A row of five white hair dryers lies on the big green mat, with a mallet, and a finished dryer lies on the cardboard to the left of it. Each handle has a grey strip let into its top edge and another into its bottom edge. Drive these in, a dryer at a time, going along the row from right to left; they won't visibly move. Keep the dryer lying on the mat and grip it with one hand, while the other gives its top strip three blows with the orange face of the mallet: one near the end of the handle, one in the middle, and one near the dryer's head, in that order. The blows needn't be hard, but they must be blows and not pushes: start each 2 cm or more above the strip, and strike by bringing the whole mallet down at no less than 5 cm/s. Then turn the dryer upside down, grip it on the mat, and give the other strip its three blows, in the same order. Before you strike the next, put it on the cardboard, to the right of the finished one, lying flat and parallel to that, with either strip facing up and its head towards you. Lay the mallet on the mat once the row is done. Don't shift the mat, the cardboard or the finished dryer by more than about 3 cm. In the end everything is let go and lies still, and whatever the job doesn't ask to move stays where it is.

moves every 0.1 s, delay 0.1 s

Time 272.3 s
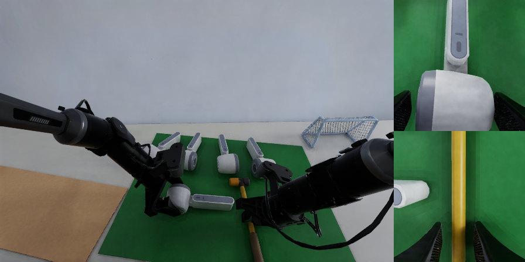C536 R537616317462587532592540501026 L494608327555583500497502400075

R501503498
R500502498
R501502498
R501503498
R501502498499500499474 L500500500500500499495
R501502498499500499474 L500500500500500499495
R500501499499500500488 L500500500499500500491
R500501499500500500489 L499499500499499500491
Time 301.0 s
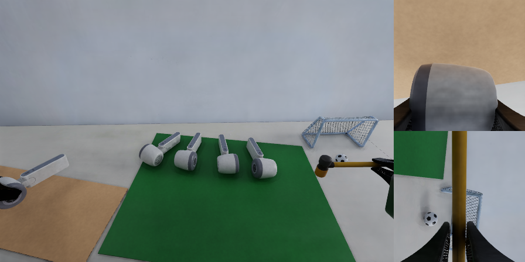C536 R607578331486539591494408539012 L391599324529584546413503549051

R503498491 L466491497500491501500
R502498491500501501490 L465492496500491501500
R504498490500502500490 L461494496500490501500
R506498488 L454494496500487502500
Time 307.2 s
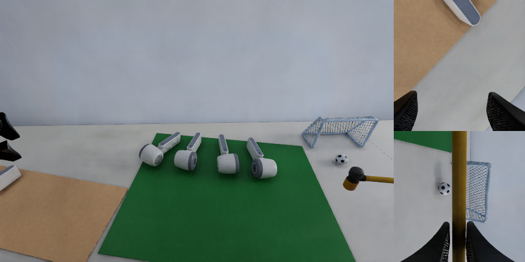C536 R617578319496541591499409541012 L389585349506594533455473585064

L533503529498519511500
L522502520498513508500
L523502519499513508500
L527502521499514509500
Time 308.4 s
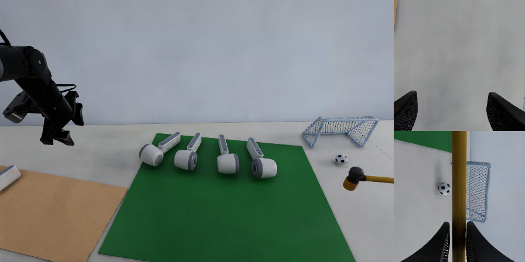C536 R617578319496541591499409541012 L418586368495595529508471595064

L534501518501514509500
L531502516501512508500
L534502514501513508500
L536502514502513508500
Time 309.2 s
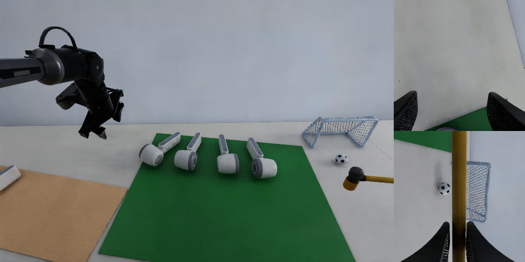C536 R617578319496541591499409541012 L441587376488593534541473587064

L539502509503513508500
L541501510503513508500
L540500510503513507500
L542501508504513507500
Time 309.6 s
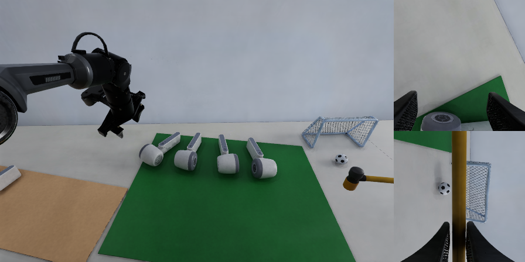C536 R617578319496541591499409541012 L453587378486591538553474581064

L542501505504513508500
L542501505504513508500
L544500504504513507500
L545500502505513507500
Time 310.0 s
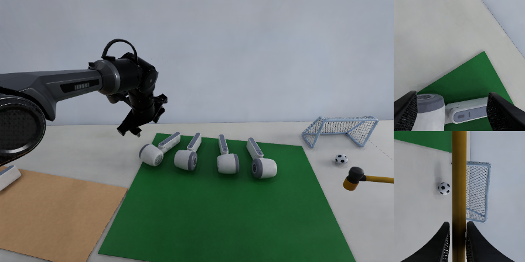C536 R617578319496541591499409541012 L467588379485589543566476571064

L545501501505513507500
L546501499505513507500
L546501498505513506500
L546501497505513506500
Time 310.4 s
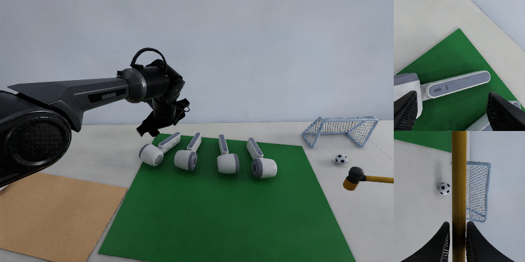C536 R617578319496541591499409541012 L481588378485586549577479560064

L533500499504509504500
L533500498504509505500
L536500496505510505500
L542500493506512506500
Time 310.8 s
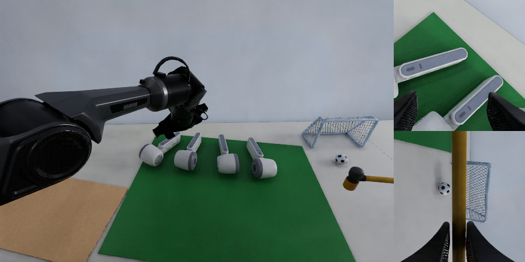C536 R617578319496541591499409541012 L492589377486583554584481550064

L534501494504509504500
L535500493505509504500
L537500492505510504500
L542501490506511505500
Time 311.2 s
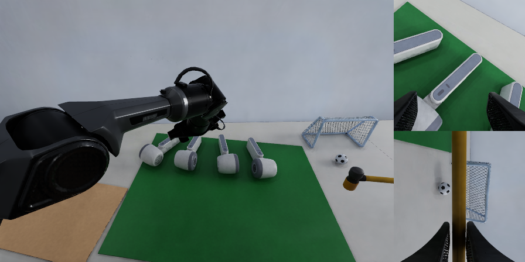C536 R617578319496541591499409541012 L504589374488580558590484540064

L535501492505509504500
L534501490505509504500
L535501488505509504500
L540501485506511504500
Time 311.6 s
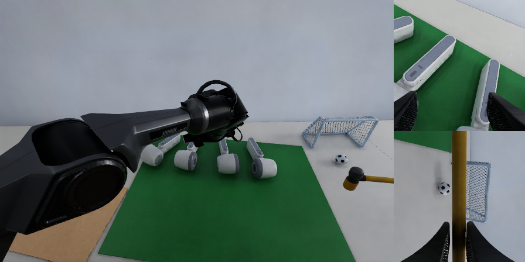C536 R617578319496541591499409541012 L515590370491577563595487529064

L533501487505509503500
L533502486505509503500
L536502485505509503500
L541502482506511503500
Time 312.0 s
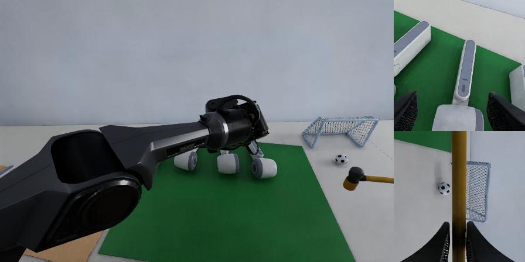C536 R617578319496541591499409541012 L526591365494574567598490519064

L533502485505509503500
L532503483505509503500
L533504482505509503500
L538504479506510504500
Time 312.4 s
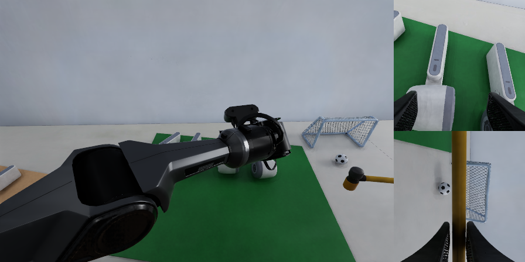C536 R617578319496541591499409541012 L536593359499571570599493509064

L531503482505508503500
L526506482504508503500
L522507485504507503500
L520508487504506503500
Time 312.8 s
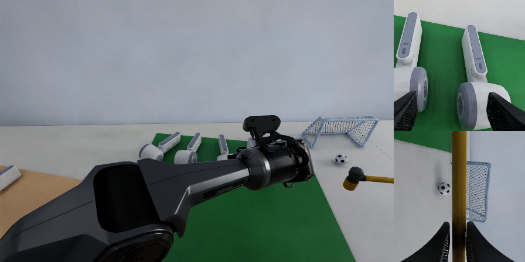C536 R617578319496541591499409541012 L545594353503568573600496499064

L519508487503506503500
L517506488502505502500
L514503491502504501500
L511503494502503501500
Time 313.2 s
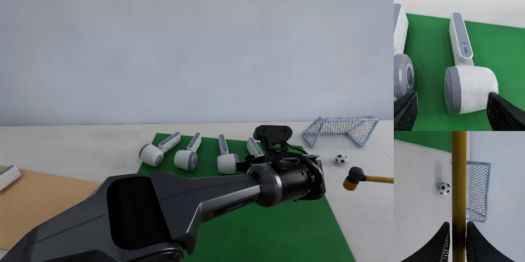C536 R617578319496541591499409541012 L550598348505567574600499494064

L510503495502503501500
L509504495502503501500
L509504494502503502500
L509505494502503502500
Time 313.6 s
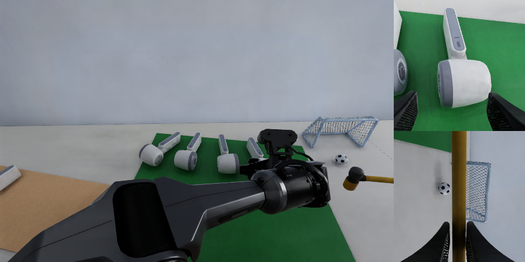C536 R617578319496541591499409541012 L552599347506566575600500492064

L509504495502503501500
L506502497
L505500499
L504499499
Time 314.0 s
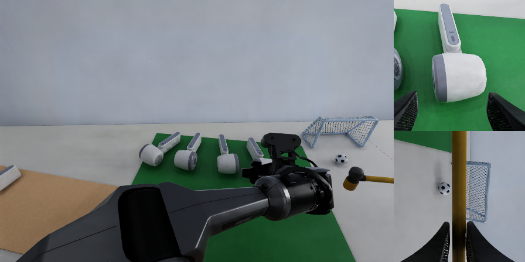C536 R617578319496541591499409541012 L553600346506566575600501491064

L504499499
L504500499
L503500499
L502500499
hold
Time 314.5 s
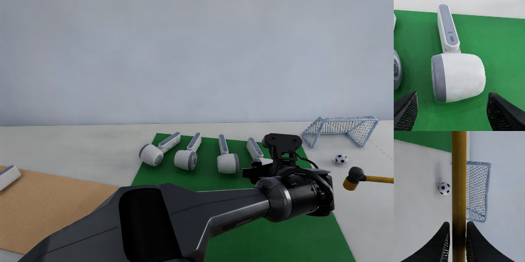C536 R617578319496541591499409541012 L553600346506565575600502491064

hold
hold
L502503506500500500521
L504506511500501500521
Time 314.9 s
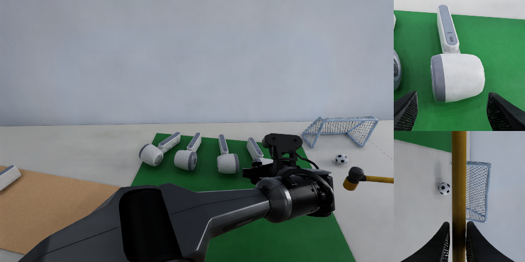C536 R617578319496541591499409541012 L554600346506565576600501491073

L504509517500501500511
L502511519
L500512519
L499511517
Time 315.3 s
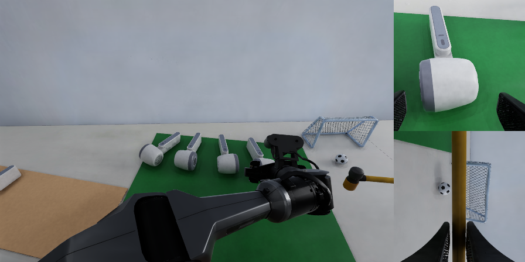C536 R617578319496541591499409541012 L556603351508564576599501489084

L499509513
L499506509
L497505508
L496506509
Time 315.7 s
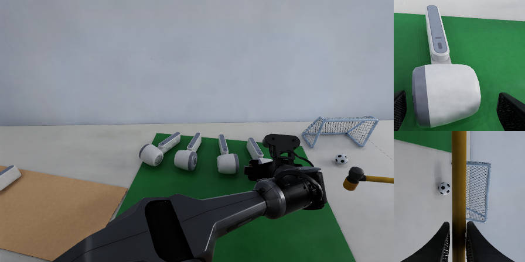C536 R617578319496541591499409541012 L557605353508564576599501489084

L496507510
L496508510
L495506508
L495504505
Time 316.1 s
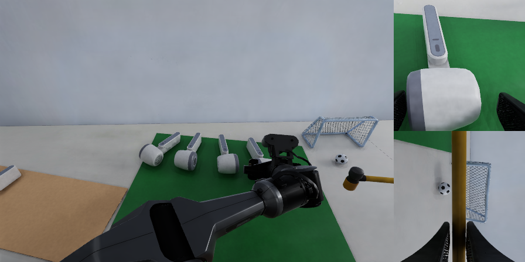C536 R617578319496541591499409541012 L558607355509564576599500488084

L495502504
L495502503
L495502503
L495502503
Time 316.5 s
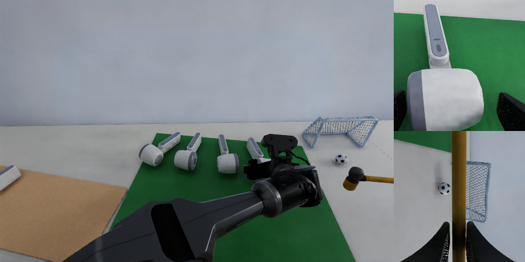C536 R617578319496541591499409541012 L557607355508564576599501489084

L496502502
L497501501
hold
hold
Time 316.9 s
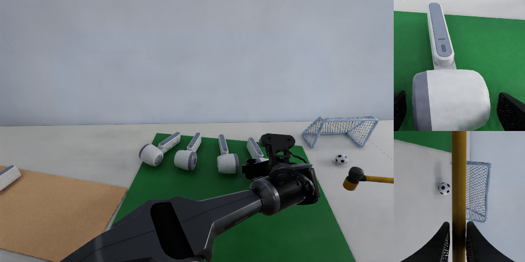C536 R617578319496541591499409541012 L556607356507565575599501489084

hold
L500500500501500500495
L500499500501500500495
L500499500501500500491
L501496501501500499491
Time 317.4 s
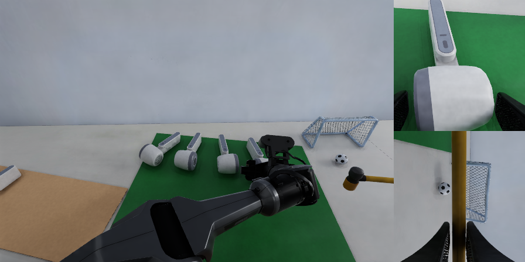C536 R617578319496541591499409541012 L556609356507566575599502489077

L501495501501500499491
L501496501501500499491
L501498501501500499491
L501499501501500499491
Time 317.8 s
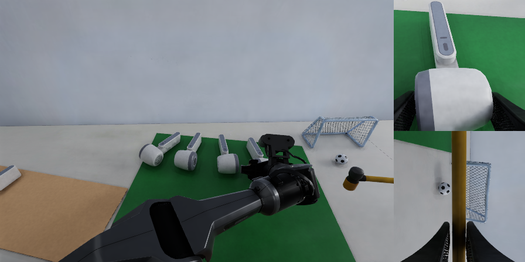C536 R617578319496541591499409541012 L556608356507565576599502490064

L501500500500501500491
L501500500500501500491
L501500500500501500491
L501500500500500500491
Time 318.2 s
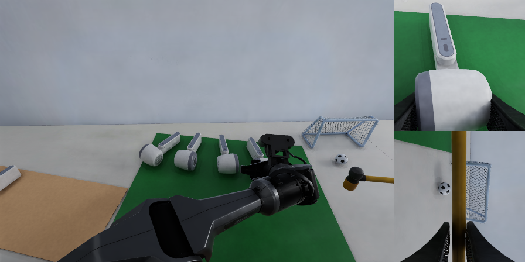C536 R617578319496541591499409541012 L556608356507565576599501490056

L501500500500500500495
L500500500500500500495
L499495499500500500495
L499490499500500500506
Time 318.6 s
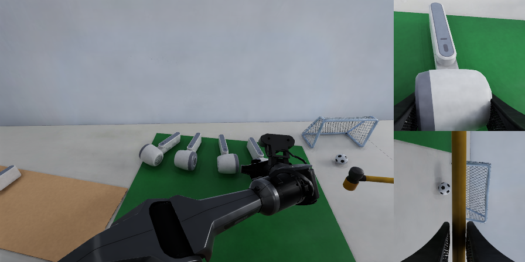C536 R617578319496541591499409541012 L556608356507565576599501489056

L496478496500503501500
L493466494499504501500
L488460491499509501500
L485460489499513501500
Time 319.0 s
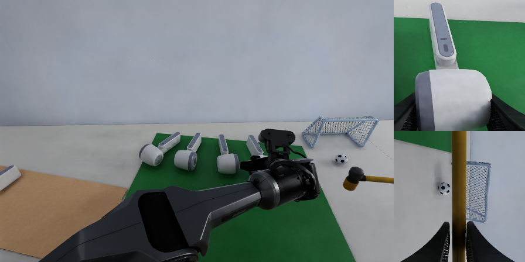C536 R617578319496541591499409541012 L554600354509566575599503486056

L478467487498517502500
L473473487498519503500
L469479486498522504500
L469483484497523504500
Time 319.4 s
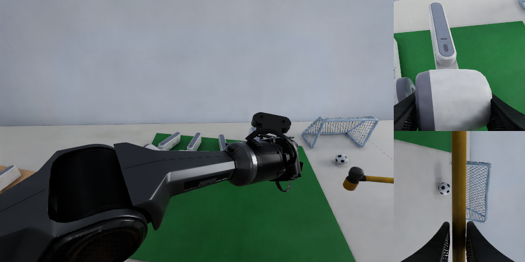C536 R617578319496541591499409541012 L545590350521569570594506466056

L469486483497524503500
L469489483497524503500
L471491485497524503500
L472492486498523503500
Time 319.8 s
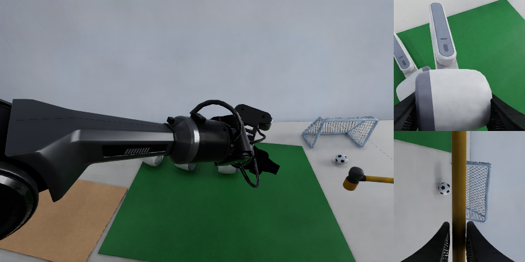C536 R617578319496541591499409541012 L533586345534573559581509442056

L475493488498521502500
L477494488498519501500
L478495489498518501500
L477496489498518501500
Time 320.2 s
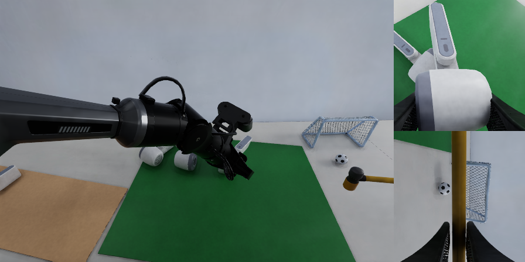C536 R617578319496541591499409541012 L523585340543577547566508425056

L475497489498520502500
L472499487497521502500
R494499506499498500490 L470501485497523503500
R488499512500495499490 L470502484497524503500
